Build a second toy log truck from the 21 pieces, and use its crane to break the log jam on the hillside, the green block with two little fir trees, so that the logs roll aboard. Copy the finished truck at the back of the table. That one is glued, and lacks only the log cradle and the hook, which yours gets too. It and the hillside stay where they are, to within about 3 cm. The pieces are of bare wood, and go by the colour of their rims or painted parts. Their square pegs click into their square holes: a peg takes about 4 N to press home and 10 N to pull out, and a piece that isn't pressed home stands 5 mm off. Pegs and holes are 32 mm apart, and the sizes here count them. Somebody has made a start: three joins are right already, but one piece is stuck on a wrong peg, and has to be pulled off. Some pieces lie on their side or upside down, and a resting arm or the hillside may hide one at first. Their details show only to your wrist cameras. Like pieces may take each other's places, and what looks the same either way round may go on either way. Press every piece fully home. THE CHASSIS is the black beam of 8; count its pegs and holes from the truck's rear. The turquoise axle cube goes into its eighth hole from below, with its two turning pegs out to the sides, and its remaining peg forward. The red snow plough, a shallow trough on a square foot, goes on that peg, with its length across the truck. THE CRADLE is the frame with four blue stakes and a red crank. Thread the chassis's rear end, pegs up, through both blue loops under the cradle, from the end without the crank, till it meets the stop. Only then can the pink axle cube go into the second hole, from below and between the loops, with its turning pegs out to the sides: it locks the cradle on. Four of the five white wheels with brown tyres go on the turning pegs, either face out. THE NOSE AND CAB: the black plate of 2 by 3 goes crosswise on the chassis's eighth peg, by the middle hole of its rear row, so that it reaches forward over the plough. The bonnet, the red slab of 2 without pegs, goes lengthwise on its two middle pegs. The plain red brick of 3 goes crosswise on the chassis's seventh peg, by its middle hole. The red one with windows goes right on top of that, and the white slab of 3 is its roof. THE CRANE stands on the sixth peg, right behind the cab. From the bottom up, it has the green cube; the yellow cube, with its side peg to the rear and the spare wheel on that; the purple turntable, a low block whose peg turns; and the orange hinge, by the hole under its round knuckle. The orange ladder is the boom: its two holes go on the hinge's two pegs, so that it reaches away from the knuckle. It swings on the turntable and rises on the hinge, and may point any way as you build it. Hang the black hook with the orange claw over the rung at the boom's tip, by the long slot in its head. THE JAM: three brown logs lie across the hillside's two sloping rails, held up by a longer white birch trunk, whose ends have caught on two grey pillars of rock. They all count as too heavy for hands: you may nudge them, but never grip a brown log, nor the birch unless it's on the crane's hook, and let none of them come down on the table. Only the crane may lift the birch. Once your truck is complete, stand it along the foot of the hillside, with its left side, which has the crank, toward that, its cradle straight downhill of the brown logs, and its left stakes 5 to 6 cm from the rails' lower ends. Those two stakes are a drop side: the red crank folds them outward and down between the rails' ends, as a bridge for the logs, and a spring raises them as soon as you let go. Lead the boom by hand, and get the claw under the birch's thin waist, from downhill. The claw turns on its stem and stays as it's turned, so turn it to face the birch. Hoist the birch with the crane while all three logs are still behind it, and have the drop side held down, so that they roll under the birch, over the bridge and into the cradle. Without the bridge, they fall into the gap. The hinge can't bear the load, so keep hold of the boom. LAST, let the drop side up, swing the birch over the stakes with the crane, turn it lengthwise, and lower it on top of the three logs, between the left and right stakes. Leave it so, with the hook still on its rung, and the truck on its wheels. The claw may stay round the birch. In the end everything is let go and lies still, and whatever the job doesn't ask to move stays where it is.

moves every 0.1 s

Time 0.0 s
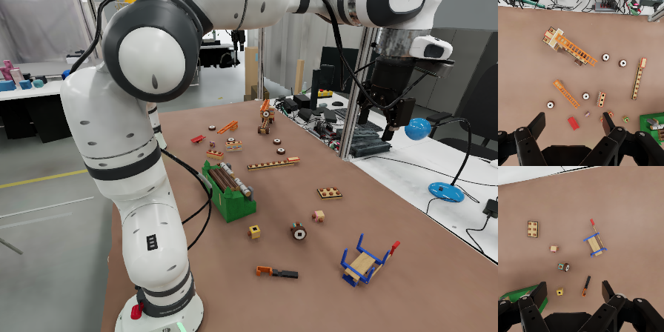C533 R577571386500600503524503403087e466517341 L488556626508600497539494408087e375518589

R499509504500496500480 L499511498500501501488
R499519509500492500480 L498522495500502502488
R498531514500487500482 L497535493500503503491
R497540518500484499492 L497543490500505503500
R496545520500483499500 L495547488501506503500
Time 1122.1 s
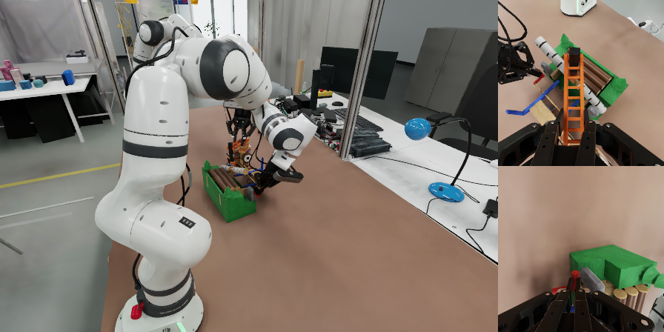C533 R509662445453588503420458456007e476529374 L488631489483585449405499530031e399529572

L498491496497499500490
L498491496497499500490
L498491496497499500490
L498491496497499500490
L498491496497499500490
L498491497497499500490
L499492497
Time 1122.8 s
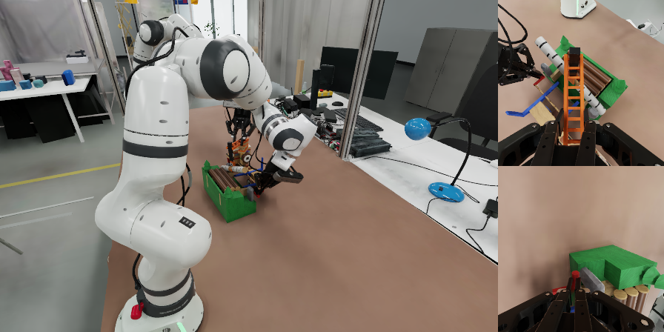C533 R509662445452588503420458456007e476529374 L488631488483584448405499530031e399528572

L499493498
L500493497
L500493497
L500493497
L500493497
L500493497
L500494497
L501494498
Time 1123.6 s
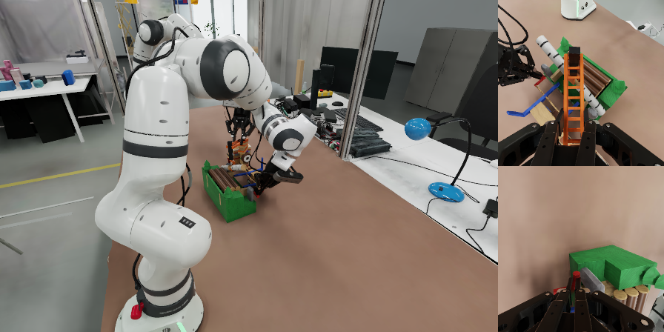C533 R509662445452588503420458456007e476529374 L488630488483583447405500530031e399528572

L500495497
L500496497
L500496497
L500496497
L500496497
L500496497
L500496497
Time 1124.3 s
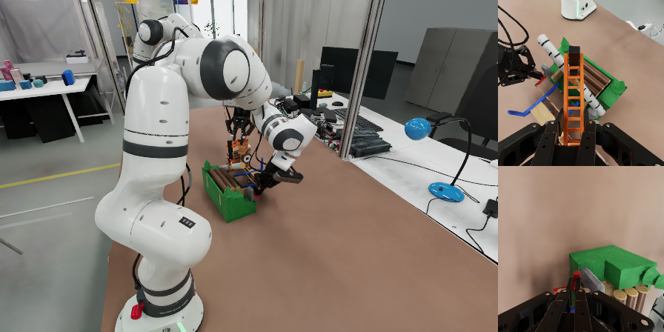C533 R509662445452588503420458456007e476529374 L488630488483583447405500530031e398528572

L501497497
L501498498
hold
hold
hold
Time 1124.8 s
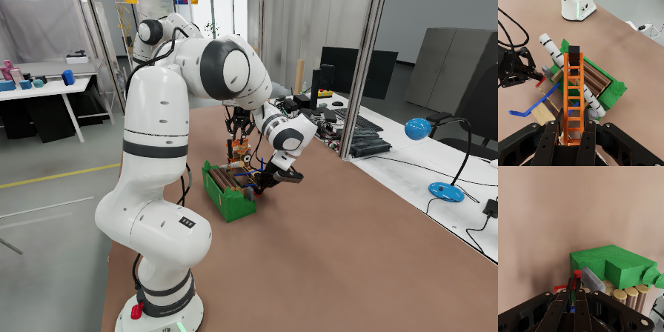C533 R509662445453588503420458456007e476529374 L488629488483583447405500530031e398528572

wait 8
L501500499501499500490
L501501499502499499490
L502504497505497498490
L503507496508496498490
L503511496511496497490
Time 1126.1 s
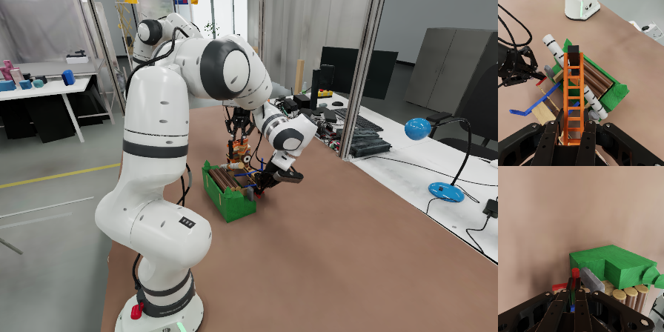C533 R509662445452588503420458456007e476529374 L488629486486584448404500526031e398528571

L503513497513496496490
L504515499513496496490
L505516501513497496490
L505515504511498497490
L506516504511498497490
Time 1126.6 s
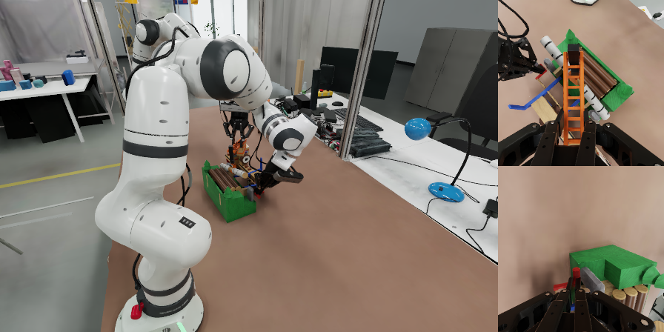C533 R509662445452588503420458456007e476529374 L488631484490590458402500521031e397528569

L507517504511499497490
L507516503510499497490
L507516502510500498490
L507517501509500498490
L508516502509500498490
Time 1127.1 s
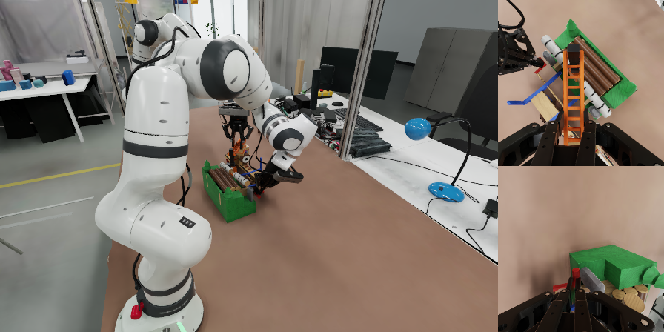C533 R509662445452588503420458456007e476529374 L488633484493594466402500519031e397528567

L507516502508500499490
L507514502506500499490
L507513503505501499490
L507513503504501499490
L507512503504501499490
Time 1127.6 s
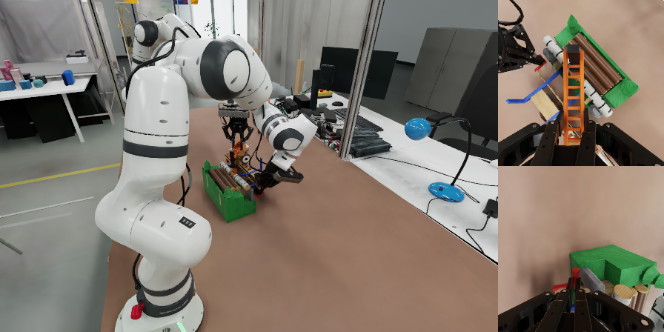C533 R509662445452588503420458456007e476529374 L488634484494595468402500518031e397528566

L506512503504501499490
L506512503504502499490
L506512503504502499490
L506512503504502499490
L506512503504502499490
L506512503503502499490
L506512503503502500490
L505511502
L504510501
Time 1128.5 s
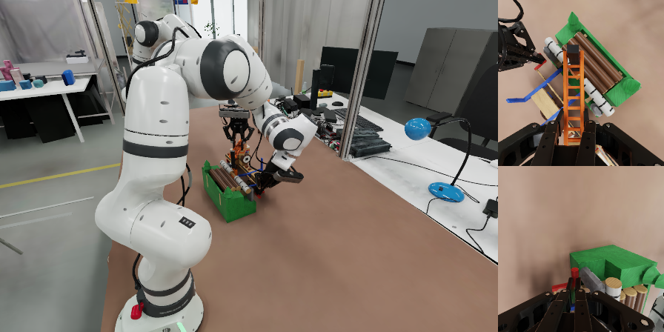C533 R509662445452588503420458456007e476529374 L489634484495595469402501518031e398529566

L503510501
L503510501
L502510501503501500490
L502510501503501500490
L502510501
L502510501
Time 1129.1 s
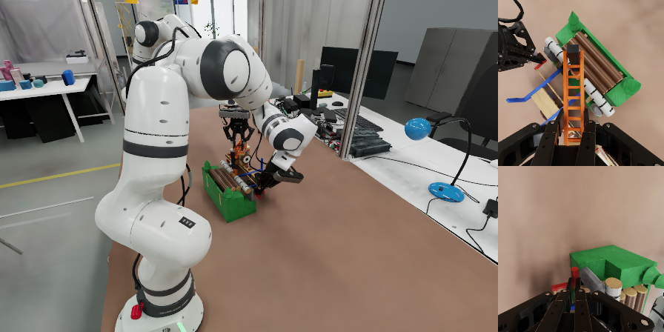C533 R509662445452588503420458456007e476529374 L489635484495595469402501518031e398529566

L503510502
L502509501
L501508501
L501508502
L501508503
L501508503
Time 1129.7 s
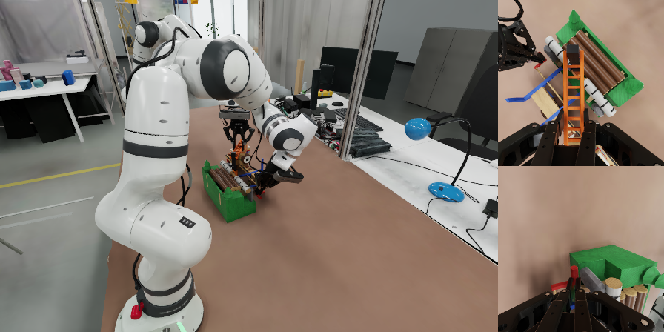C533 R509662445452588503420458456007e476529374 L489635484495595471402501518031e398529565

L500507503
L500507503
L500505503
L501504503
L501503503
L500503503
L500503503
L500503503
L500503503
L501502504
L501502503
L500502503
L500502503
L500502503
L500500502
L500499501499500500490
L499498502
L499498504498499500490
L498497505
L498496506496499501490
L497495507495499501490
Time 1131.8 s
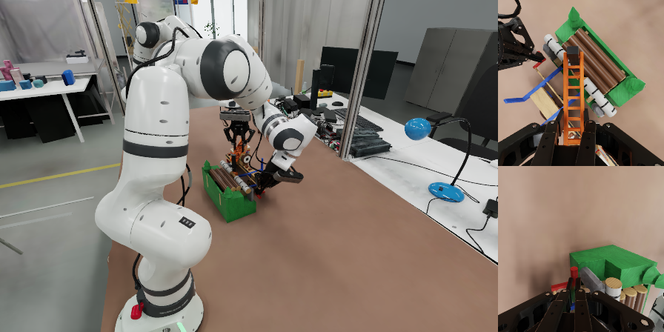C533 R509662445452588503420458456007e476529374 L489637484495596471402500518031e399530565

L497494507495500501490
L496494507495500500490
L495494506496501500490
L494495505496501500490
L494495505496501500490
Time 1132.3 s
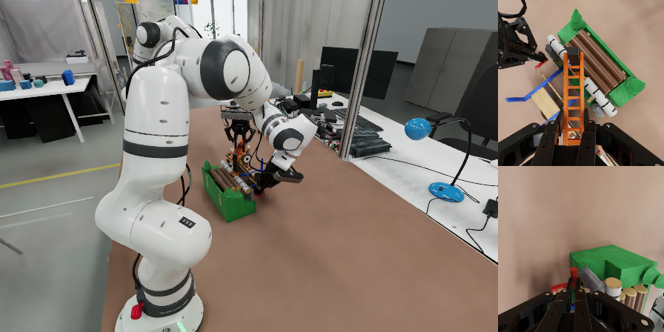C533 R509662445452588503420458456007e476529374 L490636484494595469401500517031e399530565

L494495505497501500490
L494495505497501500490
L494495505497501499490
L494495505497501499490
L494495505497501499490
L494495505497501499490
L494495505497501499490
L494495505
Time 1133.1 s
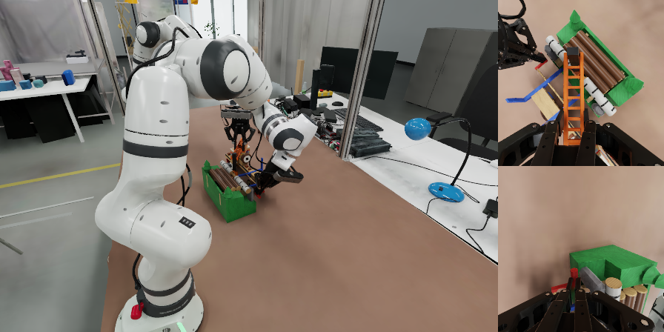C533 R509662445452588503420458456007e476529374 L490636485494594467402500518031e399529566

L495496503
L497497500
L498497497
L499497496
L499497496
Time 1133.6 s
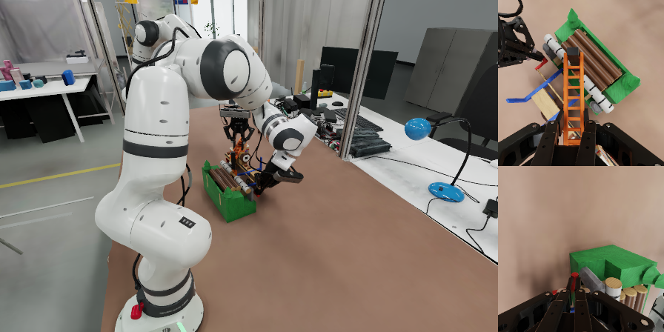C533 R509662445452588503420458456007e476529374 L489636487494594467402500518031e397528567

L500497496
L500497496
L500497495
L500497495
L500497495
L500496495
L500496495
L501495495498500500490
L501494495496500500490
L502492494495501500490
L502491494494501501490
L503491493494501501490
L502492493494501501490
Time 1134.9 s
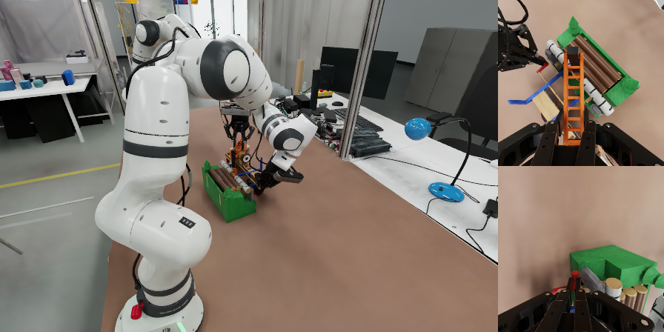C533 R509662445452588503420458456007e476529374 L489634486493592462402500519031e398528568

L502493493495502501490
L501494493496502500490
L501494494497501500490
L500495494
L500495494
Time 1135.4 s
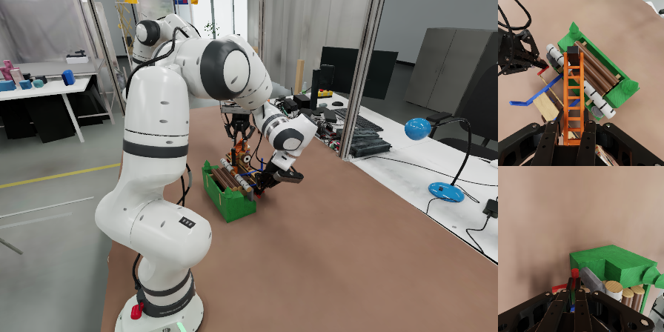C533 R509662445452588503420458456007e476529374 L489633486492591459402501520031e398528569

L500496495
L501496495
L501496495
L501496495
L501496495
L501496495
L501496495
L501496495
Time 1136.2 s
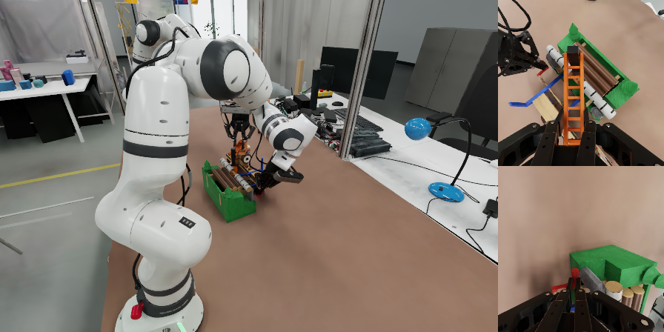C533 R509662445452588503420458456007e476529374 L489633485492590458402501520031e398528569

L501496496
L502496496
L502496497
L502496497
L502496497
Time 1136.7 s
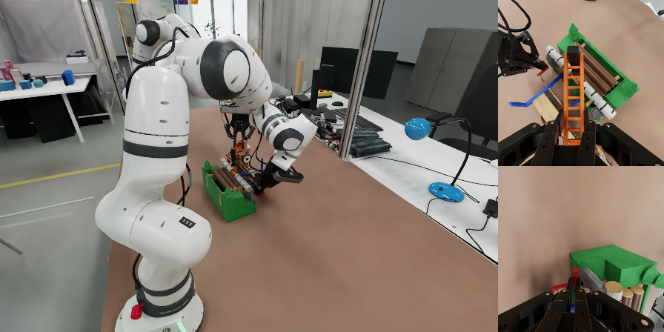C533 R509662445452588503420458456007e476529374 L489633485492590458402501520031e398528569

L502497497
L502497497
L502497497
L502497497
L502497497
L502496497499500501490
L502495497498500501490
L501493499495501501490
L500492501493502502490
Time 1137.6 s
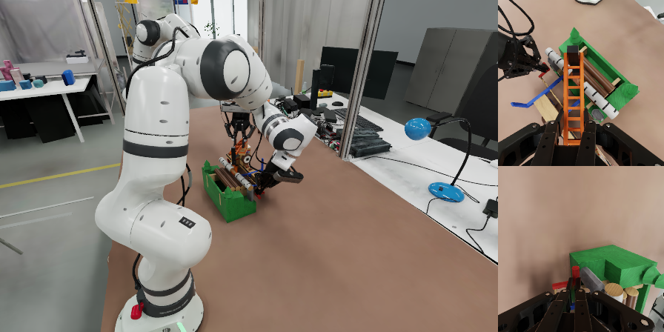C533 R509662445452588503420458456007e476529374 L490632484492589455402501520031e398528569

L499491504492503502490
L497491506492504503490
L495492506494504503490
L493493505495504503490
L492495504496503503490
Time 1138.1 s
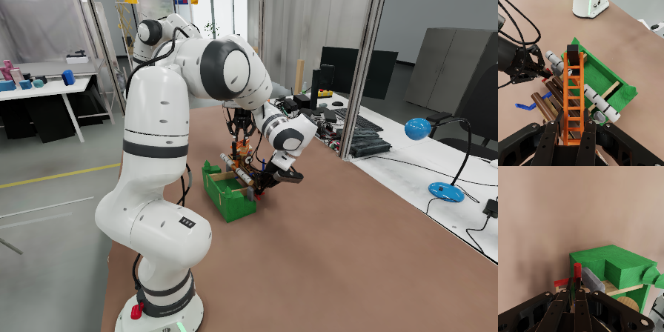C533 R509662445452588503420458456007e476529374 L491629485490584447403502522031e398528571

L493495504497503502490
L493497503498502502490
L493498502
L493498502
L493498502
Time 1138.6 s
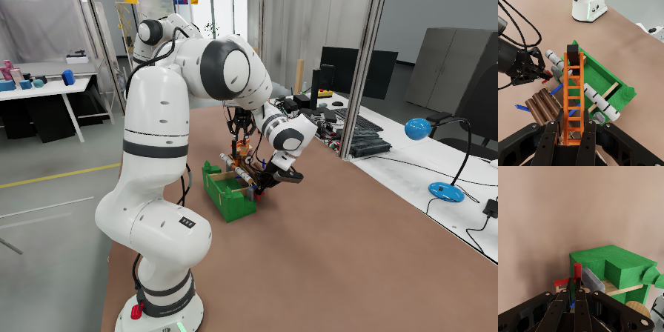C533 R509662445452588503420458456007e476529374 L491629486489583445403502523031e399528572

L493498502
L493499502
L493499502
L493499502
L493499502
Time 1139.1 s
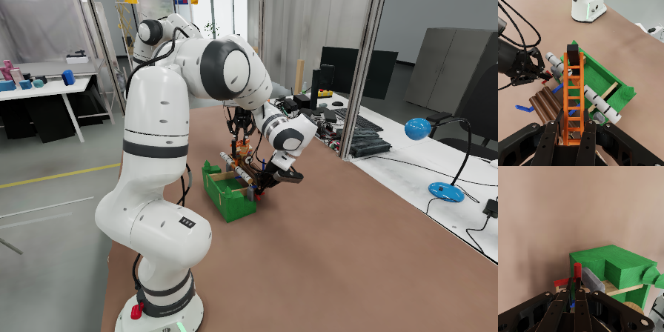C533 R509662445452588503420458456007e476529374 L491629486489583445403502523031e399528572

L493499502
L493499502
L493499502
L494499502
L494499502
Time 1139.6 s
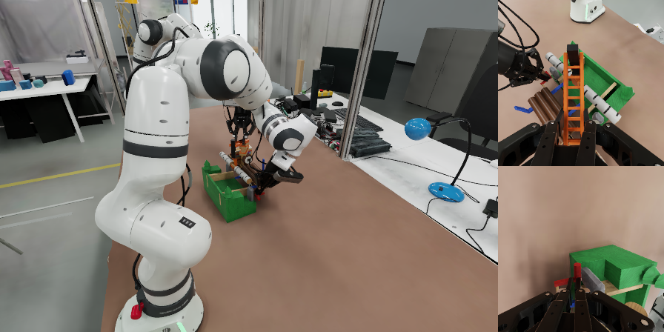C533 R509662445452588503420458456007e476529374 L490629486488583445403502524031e398528572

L496499502
L496500502
L497500502
L497500502
L497500502
L497500502
L497500502
L497500502
L497500502
L498500502
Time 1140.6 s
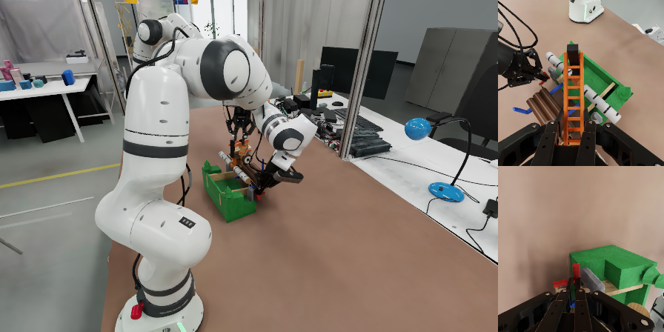C533 R509662445452588503420458456007e476529374 L489628486487583445403501525031e398528572

L498500501
hold
hold
hold
hold
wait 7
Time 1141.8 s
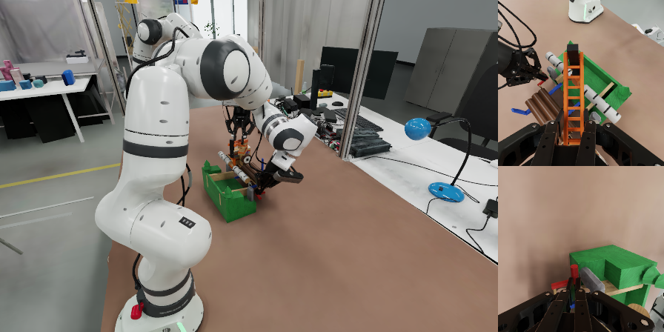C533 R509662445452588503420458456007e476529375 L489628486487583445403501524031e398527572

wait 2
R501497501498500503500
R502494501497500506500
R503491502495500510500
R507490503494500511500
R512492506493500512500
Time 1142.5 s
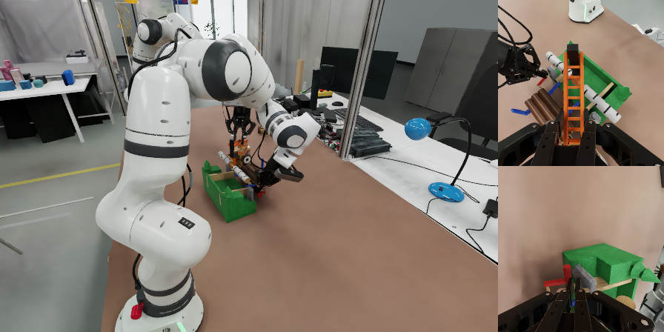C533 R508659444446584500424451458007e477530375 L489628486487583445403501524031e398527572

R514496507493500512500
R515498509492500512500
R515500510492500513500
R516500511492500513500
R517501511492500513500
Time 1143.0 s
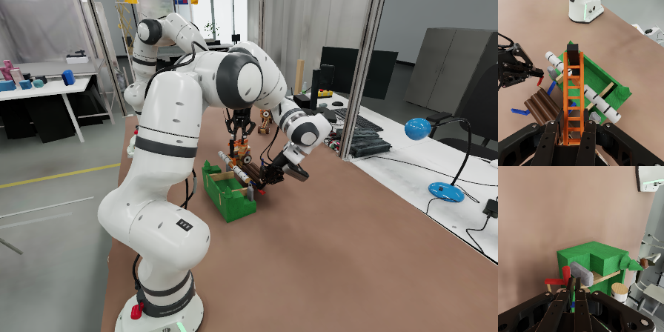C533 R510655445434575493432437462007e484537381 L489628486487583445403501524031e398527572

R518502512493500513500
R518503512493500513500
R517504513493500513500
R517505513493499513500
R517506513492499513500
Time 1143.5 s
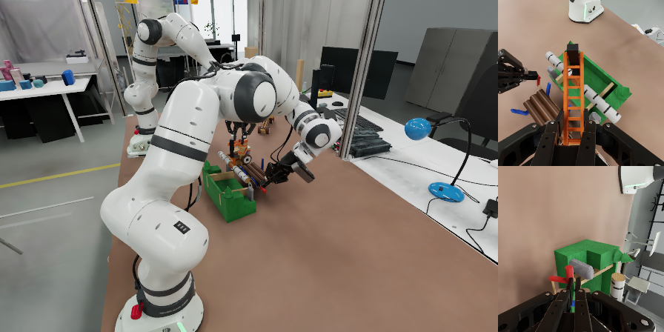C533 R514654447424564488442425468007e492547387 L489628486487583445403501524031e398527572

R518507513492499513500
R518504513494500509500
R519502512497500506500
R522495514498500504500
R525488515499499503500
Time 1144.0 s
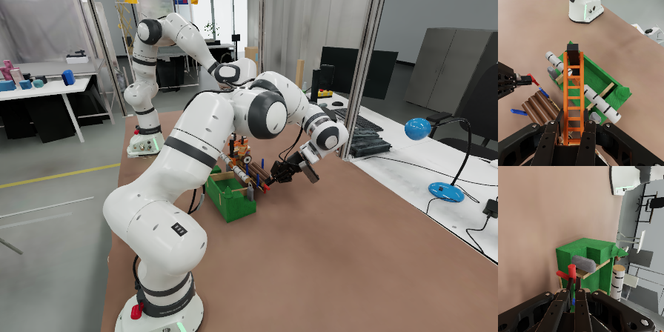C533 R519653450420557485448420472007e499558390 L489628486487583445403501524031e398527572

R520490512
R515496509
R509503505
R505506503
R503506502
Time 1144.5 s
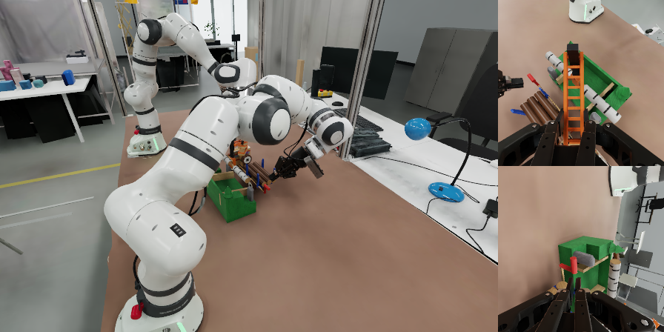C533 R522650453420557485448420471007e501562391 L489628486487583445403501524031e398527572

R503505501
R503504501
R503502502
R503500502
R503500502
